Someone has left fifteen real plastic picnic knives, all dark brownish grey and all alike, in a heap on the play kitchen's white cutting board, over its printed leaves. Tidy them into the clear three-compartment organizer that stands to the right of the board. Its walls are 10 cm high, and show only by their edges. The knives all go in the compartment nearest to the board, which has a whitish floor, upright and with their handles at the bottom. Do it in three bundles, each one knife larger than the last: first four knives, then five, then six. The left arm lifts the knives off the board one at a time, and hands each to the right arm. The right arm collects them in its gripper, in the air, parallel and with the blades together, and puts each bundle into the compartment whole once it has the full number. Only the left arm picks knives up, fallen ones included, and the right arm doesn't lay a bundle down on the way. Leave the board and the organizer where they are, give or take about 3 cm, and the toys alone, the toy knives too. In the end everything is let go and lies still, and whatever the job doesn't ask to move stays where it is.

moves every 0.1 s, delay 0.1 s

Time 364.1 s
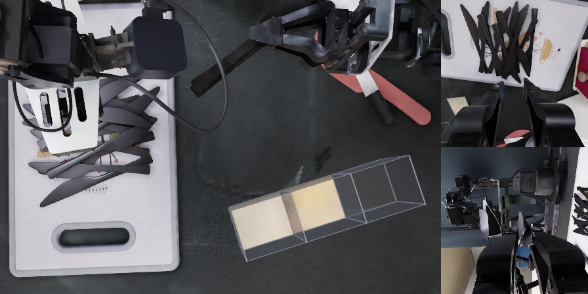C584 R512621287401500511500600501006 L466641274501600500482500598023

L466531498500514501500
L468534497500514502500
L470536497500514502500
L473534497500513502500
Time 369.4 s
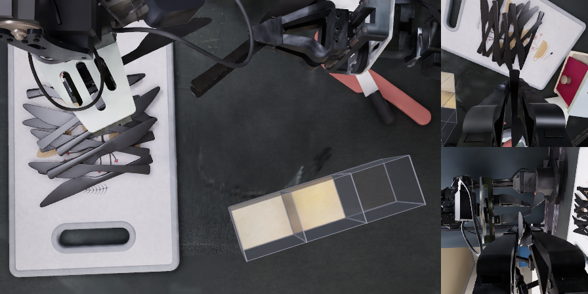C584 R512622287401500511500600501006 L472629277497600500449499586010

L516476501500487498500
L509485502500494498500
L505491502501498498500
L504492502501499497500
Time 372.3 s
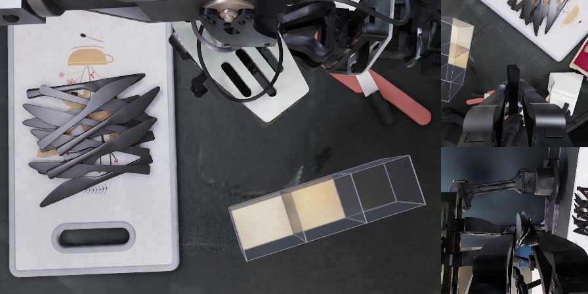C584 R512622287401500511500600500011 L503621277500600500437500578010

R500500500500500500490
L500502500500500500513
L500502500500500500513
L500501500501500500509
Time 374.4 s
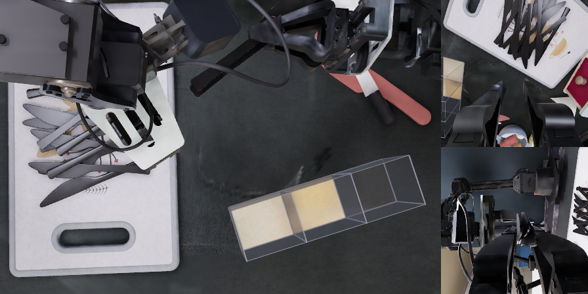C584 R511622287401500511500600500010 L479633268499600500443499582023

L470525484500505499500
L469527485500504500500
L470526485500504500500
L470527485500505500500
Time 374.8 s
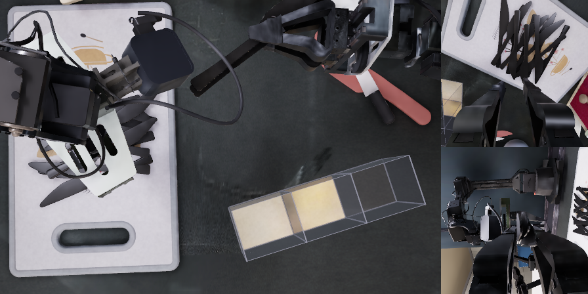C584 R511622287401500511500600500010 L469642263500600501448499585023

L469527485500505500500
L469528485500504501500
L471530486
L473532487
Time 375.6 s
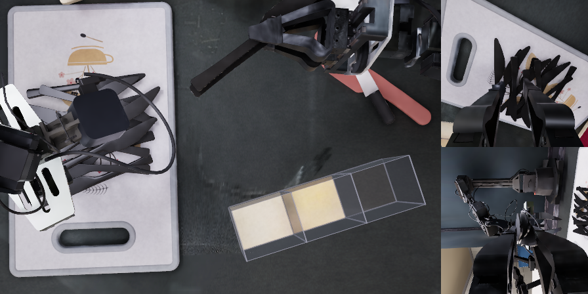C584 R511622287401500511500600500010 L453659255500600500453500588023

L492521497
L492519497
L492517497
L493513498
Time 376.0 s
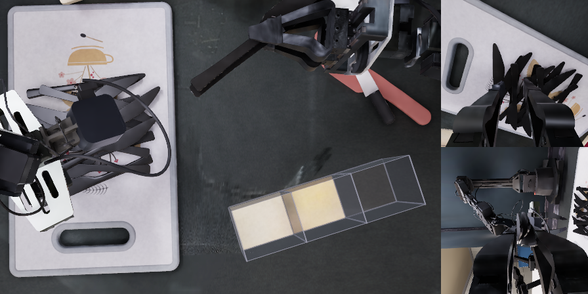C584 R511622287401500511500600500010 L452664254501600500453501588023

L494512498
L495512499
L495513499
L495514499
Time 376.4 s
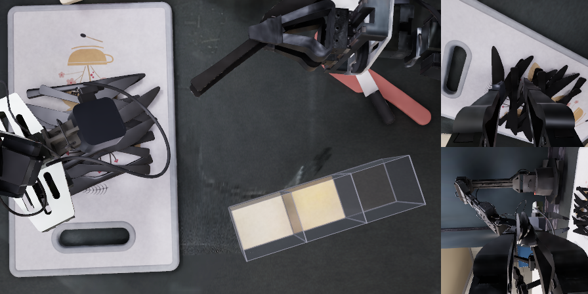C584 R511622287401500511500600500010 L452666254501600500453501588023

L495511499
L494509500
L494507500
L494506500
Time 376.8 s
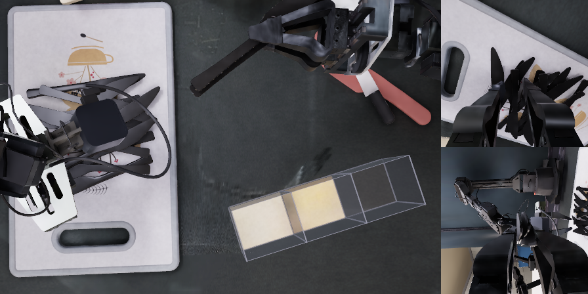C584 R511622287401500511500600500010 L452668254501600500453501588023

L494505500
L495505499
L496504499
L497503499
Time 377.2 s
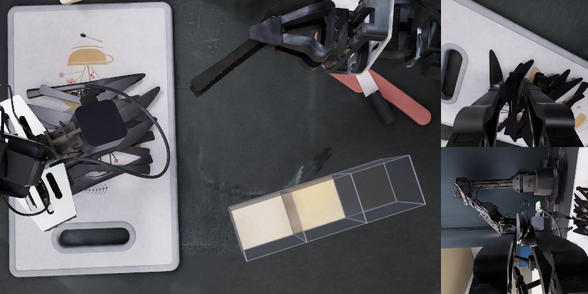C584 R511622287401500511500600500010 L451669254500600500453500588023

hold
hold
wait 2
L500505500
L501510500
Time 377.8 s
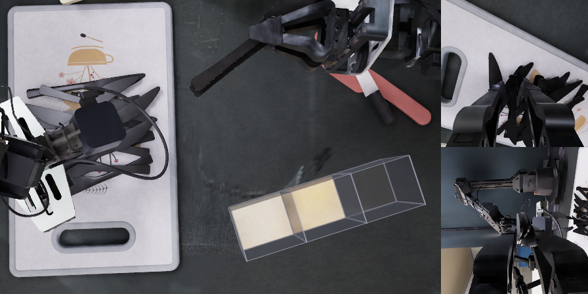C584 R511622287401500511500600500010 L451670253499600500453499588023

L500508500
L500503501
L500501500500500499484
L500501500500500500484
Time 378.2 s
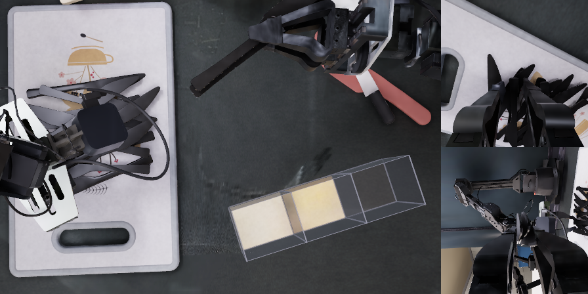C584 R511622287401500511500600500010 L451672253500600500453500588020

L499501501500500500490
L499501501
L499501501
hold
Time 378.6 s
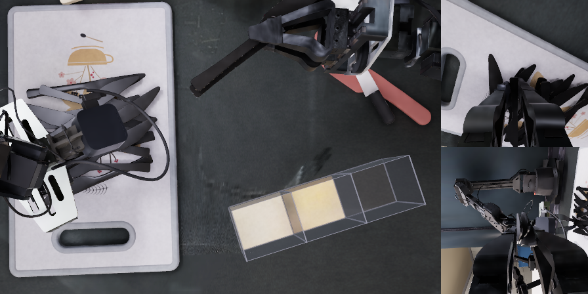C584 R511622287401500511500600500010 L451672253500600500453500588010

L500494501
L500486501
L502473504500498500500
L509461505499496498500
L520449513499495497500
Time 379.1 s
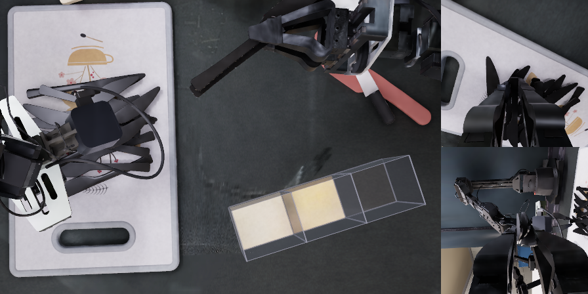C584 R511622287401500511500600500010 L449668254497600501452498588010

L528442522499494497500
L533439529499494497500
L535439532500494497500
L535438532500494497500
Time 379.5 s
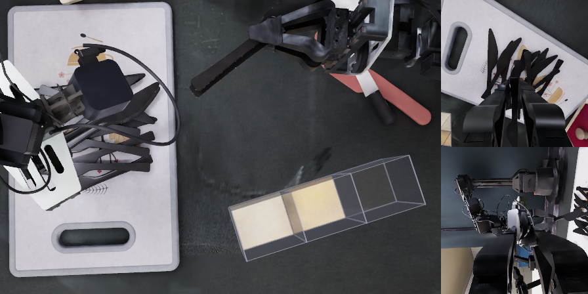C584 R511622287401500511500600500010 L456651261497600500447498585010

L534438531500495497500
L530442528500495497500
L526447525500495497500
L521455520500495498500
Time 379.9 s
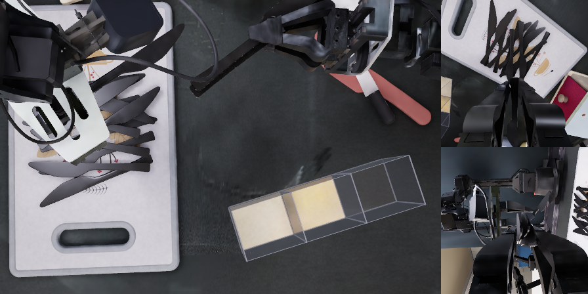C584 R511622287401500511500600500010 L465632271498600500441498581010

L519461517500495498500
L513474511500496498500
L508485507500498497500
L505491504
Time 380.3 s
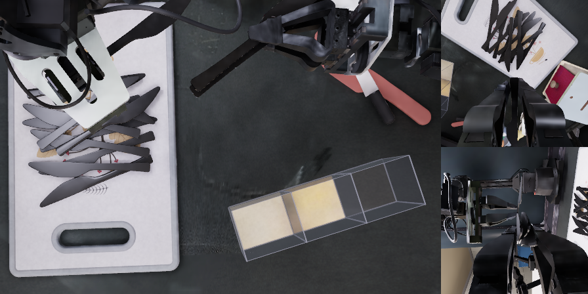C584 R511622287401500511500600500010 L469623275497600500438498578010

L505492503500499497500
L505492503500499497500
L505492503500500497500
L503494502
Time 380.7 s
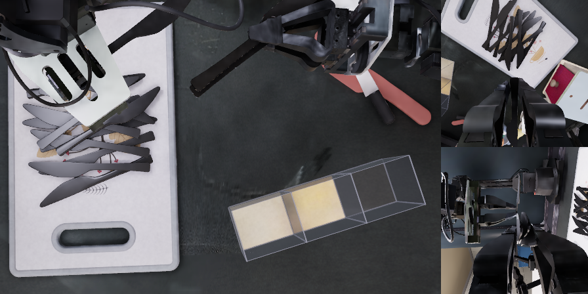C584 R511622287401500511500600500010 L470622276498600500437499578010

L502495501
L501496501
L500498501
hold
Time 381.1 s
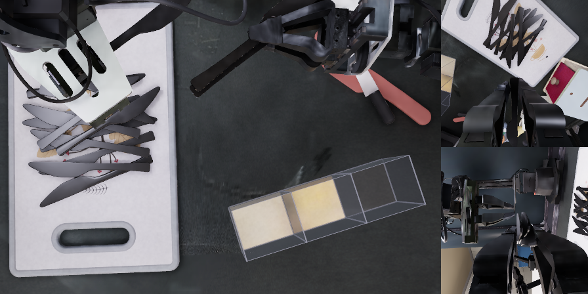C584 R511622287401500511500600500010 L471621276499600500437499578010

hold
hold
R500500500500500500528 L508499500
R500500500500500500528 L517499500
R500500500500500500522 L529502499
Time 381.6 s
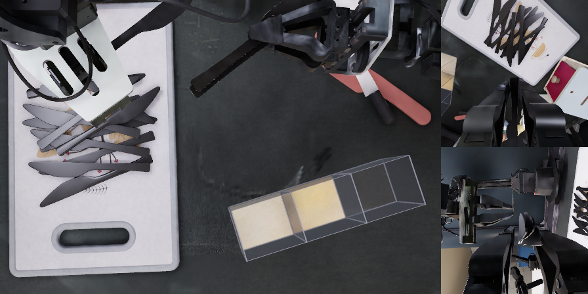C584 R511622287401500511500600500024 L472620276500600500437500578010

L537504499
L532504499
L533503498
L536502499
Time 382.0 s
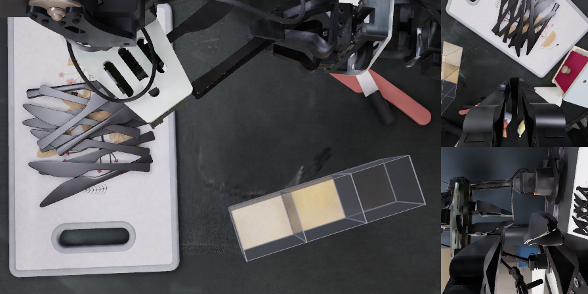C584 R511622287401500511500600500037 L483620276500600500437500578010

L531502499
L528503499
L528502499
L523502499
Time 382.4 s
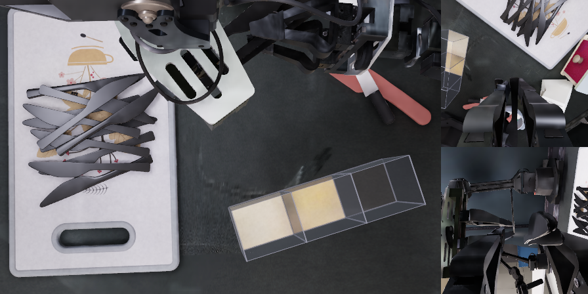C584 R511622287401500511500600500037 L495620276500600500437500578010

L516502499
R500500500500500500463 L509501498
R500500500500500500463 L504501498
R500500500500500500476
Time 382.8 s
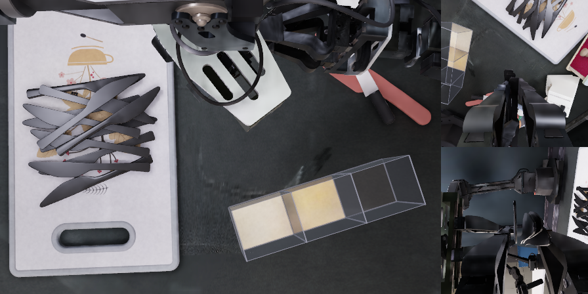C584 R511622287401500511500600500019 L500620276500600500437500578010

R500500500500500500487
R500500500500500499487
R500500500500500500487 L501500499500500500504
L500500499500500500514
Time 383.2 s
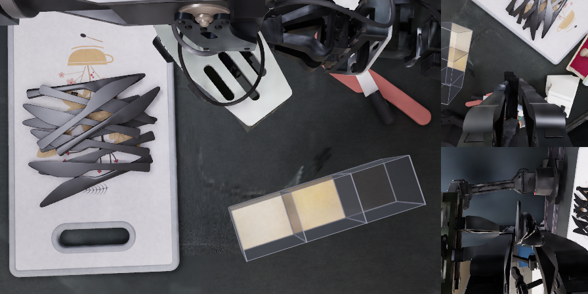C584 R512622287401500511500600500014 L500620276499600500437499578010

L500500499500500499510
L500500499500500500505
hold
hold
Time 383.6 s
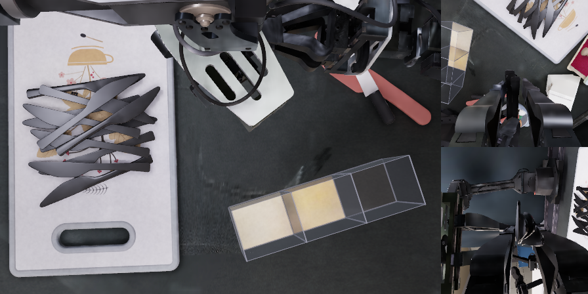C584 R512622287401500511500600500014 L500620276500600500437500578020

hold
L497495498
L495489497
L484486493
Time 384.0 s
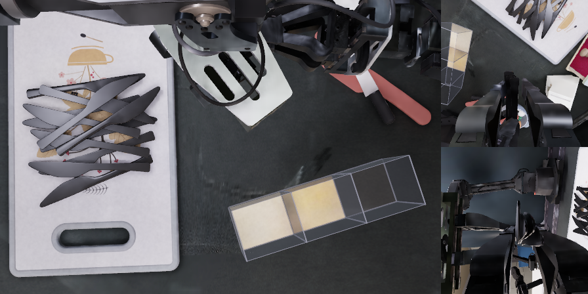C584 R511622287401500511500600500014 L500620276499600500437499578019

L473484489
L467498488
L467516488500502499500
L467527490500503500500
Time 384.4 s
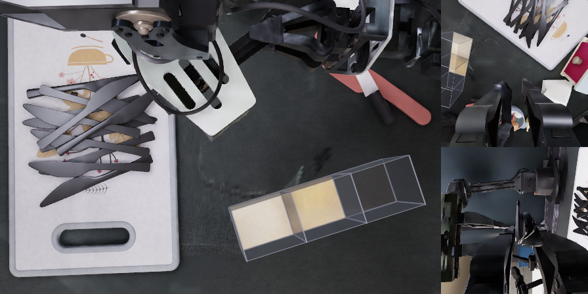C584 R512622287401500511500600500014 L492618273500600500437500578019

L478520493
R501500495504499497490 L479521494500502500500
R502499491509497494490 L476527493500503501500
R503497486511495492490 L472532492500503501500
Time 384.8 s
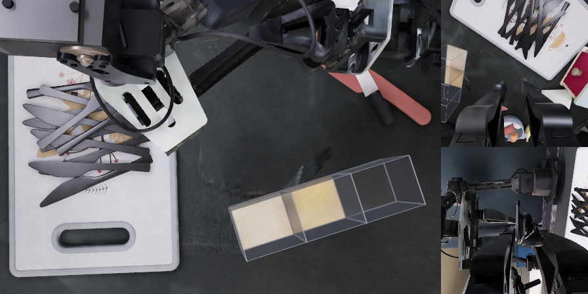C584 R512622287401502511503600503014 L484626271500600500439500579019

R501496489507496495490 L480522493
R500495489508496496490 L480523494500503500500
R500494487510495496490 L476528493
R501493484512494495490 L472533493501503501500
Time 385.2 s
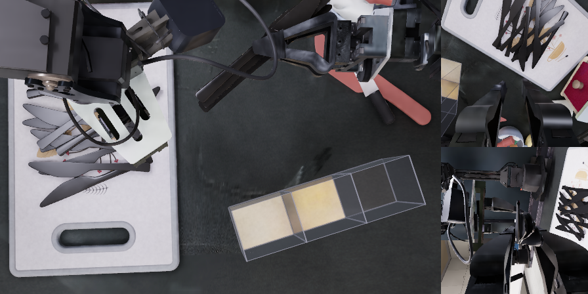C584 R513623283401510507511598515014 L477634269501600500441500581019

R500493488508496497490 L481524494
R500494489507495496490 L480525494500503501500
R500493488509495496490 L476530495
R501493486512494495490 L472534493500503501500
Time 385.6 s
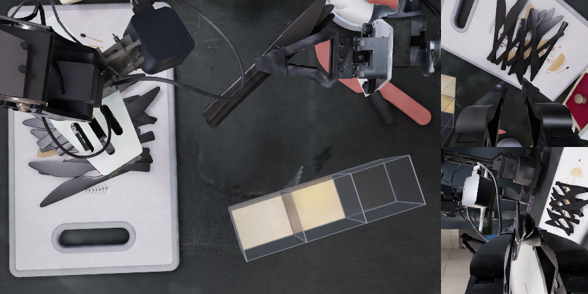C584 R514623280401516503516595527014 L470643267501600500444500583019

R500493489508495497490 L480525495
R500493489507495497490 L481526495
R500493489509494496490 L479533495
R500493486511493495490 L476539494
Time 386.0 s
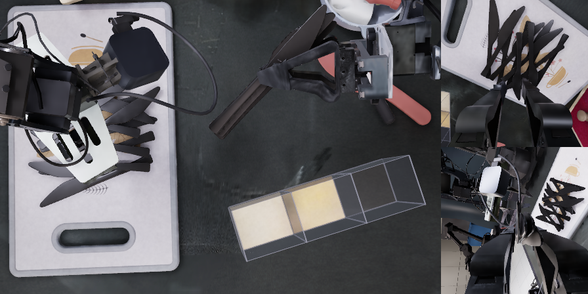C584 R514623277402522500520590538014 L464651266501600500445501584019

R500493488508495497490 L483528495
R500493487510493496490 L486529497
R501493484513491494490 L488535499
R502493481516489492490 L489535499
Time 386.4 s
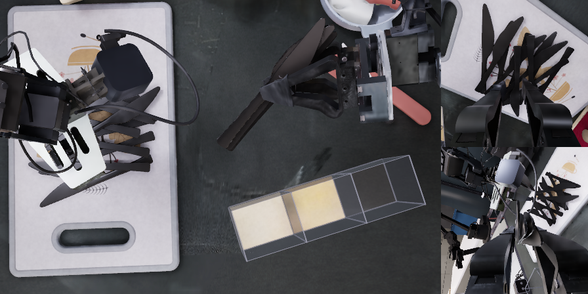C584 R515623273404529496523583551014 L460661265502600500446502584019

R502493479517488492490 L491530499
R502493479516488492490 L493519499
R502493480515488492490 L492513499
R503494481515488492490 L492508499
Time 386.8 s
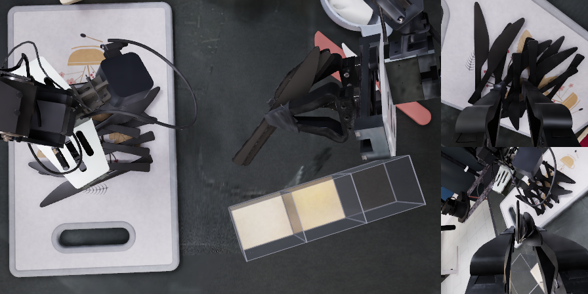C584 R516623267410541489522566571014 L460668264502600500446502584019

R502494480516487492490 L492508499501500503500
R502494481517487492490 L492507500501500503500
R502493481517486492490 L492507500501500503500
R502496482516486492490 L494505500
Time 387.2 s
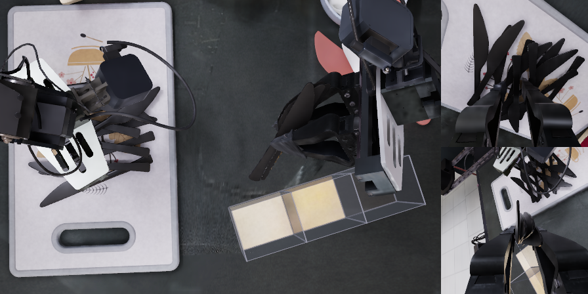C584 R518623261417554485516548586014 L459668264501600500446501584019

R502497482515486491490 L496504500
R502497482514486491490 L498502500
R502496482514486491490
R502496482513485491490
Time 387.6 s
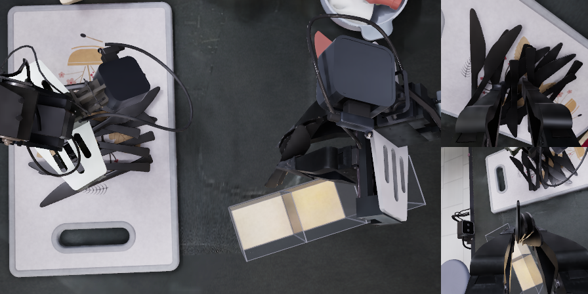C584 R519623256426566484504528596014 L458670264500600500446500584019

R502497482513485491490
R501496487508491494490
R501496487507492495490
R501495488507491496490
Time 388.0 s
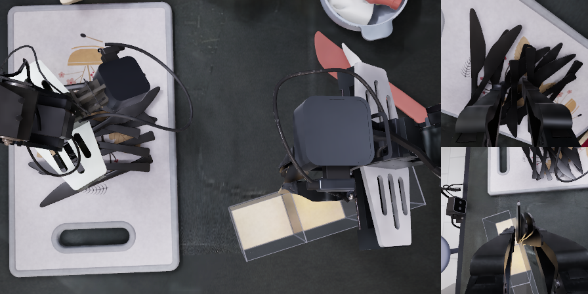C584 R520624251436575484491514599014 L458670264500600500445500584019

R501496488507490495490
R500495491504494497490
R500495490504494497490
R501496490505493496490
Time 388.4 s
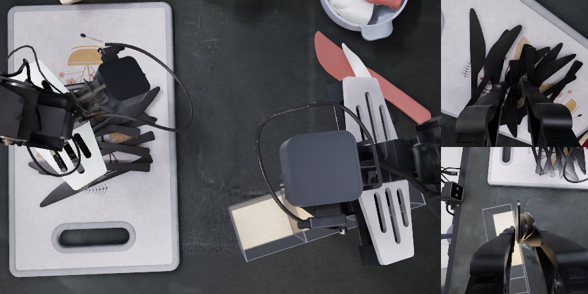C584 R521625249442580484482506598014 L458670264500600500445500584019

R501496489506492496490
R501495489505493496490
R500495492503495498490
R499494494
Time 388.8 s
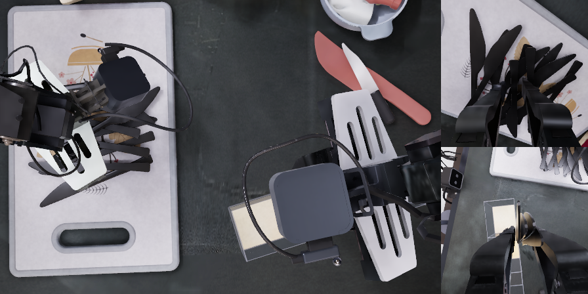C584 R521625246448584486473500596014 L458670264500600500445500584019

R499494496
R499493496
R499493496
R499493496
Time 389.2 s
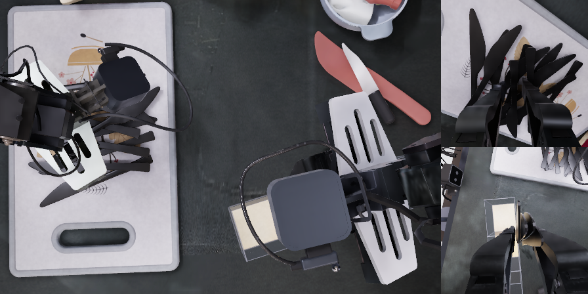C584 R521625246449585486472499596014 L458670264500600500445500584019

R499495497
R500497498
R500498499
hold
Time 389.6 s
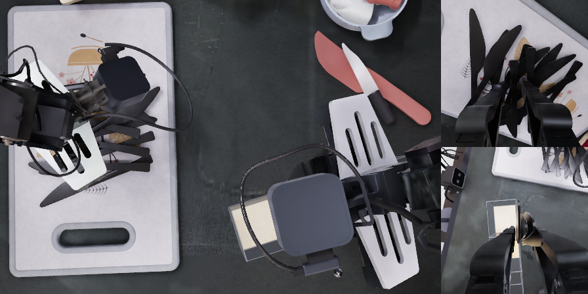C584 R521624245448584485471499596014 L458670264500600500445500584019

hold
R494503490
R486506481499499500490
R484518476
R484528478500498500490
R487531482
